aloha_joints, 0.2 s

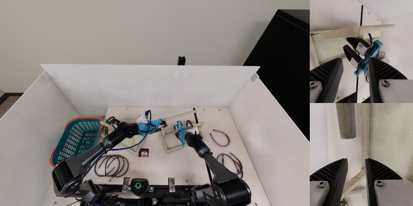R joints 12 78 -43 12 20 75, 350 -189 122, 61 21 -77, -72 -25 -64, 28. L joints -46 90 -78 -25 33 -45, 301 -84 263, 40 -71 -58, 5 -62 78, 39. Camera -61 -38 923, 64 0 -77, 1 -100 1
[-0.802, 1.572, -1.368, -0.430, 0.573, -0.779, 0.42, 0.207, 1.359, -0.747, 0.208, 0.350, 1.304, 0.30]

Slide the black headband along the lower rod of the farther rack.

[-0.725, 1.595, -1.421, -0.540, 0.648, -0.869, 0.42, 0.207, 1.359, -0.747, 0.208, 0.350, 1.304, 0.29]
